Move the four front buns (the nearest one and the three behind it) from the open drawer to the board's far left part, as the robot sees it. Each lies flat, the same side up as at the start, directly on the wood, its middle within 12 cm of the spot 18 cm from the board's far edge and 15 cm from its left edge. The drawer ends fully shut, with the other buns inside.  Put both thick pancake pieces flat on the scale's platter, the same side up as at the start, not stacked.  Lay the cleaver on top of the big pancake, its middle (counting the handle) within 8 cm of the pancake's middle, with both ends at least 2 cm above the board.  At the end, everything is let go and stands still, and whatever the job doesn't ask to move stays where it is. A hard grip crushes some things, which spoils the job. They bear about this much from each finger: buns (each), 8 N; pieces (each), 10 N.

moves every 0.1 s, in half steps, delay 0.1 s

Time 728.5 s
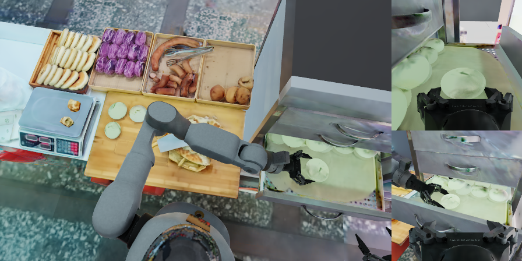C570 R638712242482545588598498520102e580690124 L619744291592539495494500400088e465700331

L500500500
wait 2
L500480500
L500462500
L494432501
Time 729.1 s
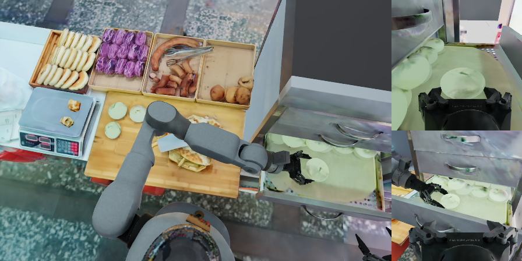C570 R638712242482545588598498520102e580690124 L618742291592539495495500400086e465699331

L486418503
L486424503
L488442499
L492472498
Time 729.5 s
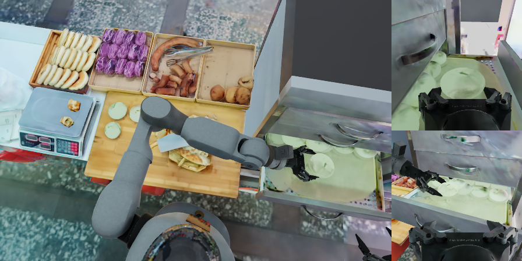C570 R638712242482545588598498520102e580690124 L616728292592539495495500400086e463694333

L497488499
hold
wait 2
L478498501
L455498505
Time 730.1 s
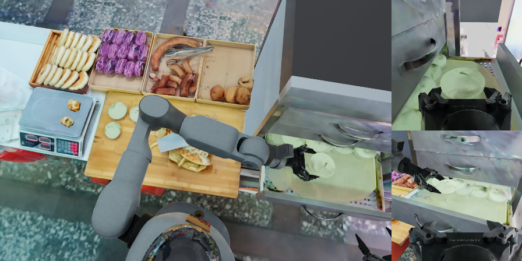C570 R638712242482545588598498520102e580690124 L614726292592539495495500400086e460692333

L437498509
L430498505
L428498504e428484509
L427498503e428482504
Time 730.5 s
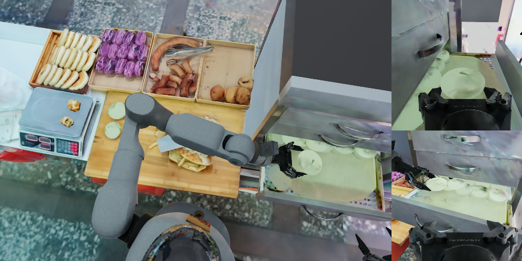C570 R638712242482545588598498520102e580690124 L602726295592539495495500400086e448692335

L428496502
L429498503
L429498503
L429498506
